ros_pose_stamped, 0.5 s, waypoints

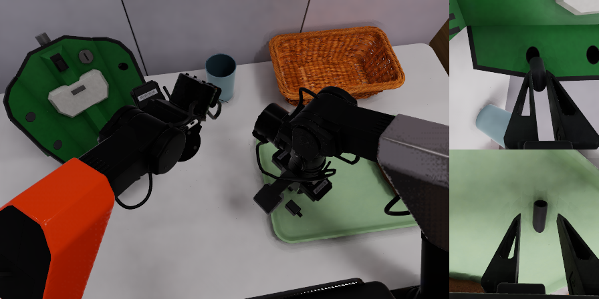R 271 -138 47, 0 0 -100, 85 53 0, 32. L 441 142 160, 76 39 -52, 49 17 85, 13. Camera 69 47 674, 43 -7 -90, -16 -99 0
right_pose: {position: {x: 0.2711, y: -0.1377, z: 0.0472}, orientation: {x: 0.484, y: 0.875, z: -0.001, w: 0.000}}
right_gripper: {position: 0.0318}
left_pose: {position: {x: 0.4414, y: 0.1417, z: 0.1604}, orientation: {x: 0.482, y: 0.727, z: 0.427, w: 0.240}}
left_gripper: {position: 0.0125}

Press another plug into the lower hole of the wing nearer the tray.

right_pose: {position: {x: 0.2710, y: -0.1376, z: 0.0472}, orientation: {x: 0.483, y: 0.876, z: -0.001, w: 0.000}}
right_gripper: {position: 0.0324}
left_pose: {position: {x: 0.4548, y: 0.1453, z: 0.1501}, orientation: {x: 0.482, y: 0.727, z: 0.427, w: 0.239}}
left_gripper: {position: 0.0000}
